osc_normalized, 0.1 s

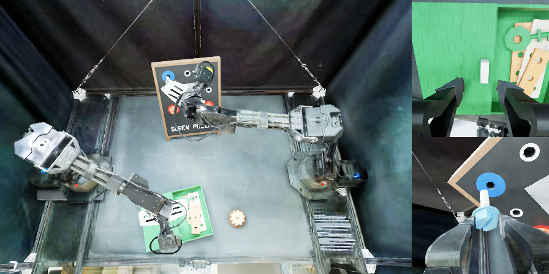R 234 89 313, 81 45 -38, 1 -66 -75, 23. L -160 111 102, 1 2 -100, 25 -97 -1, 36. Camera -286 -20 962, 44 -1 -90, -1 -100 0

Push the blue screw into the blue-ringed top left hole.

[0.011, 0.007, -0.014, -0.009, -0.009, -0.001, 1.00, 0.000, 0.000, 0.000, 0.000, 0.000, 0.000, -0.22]
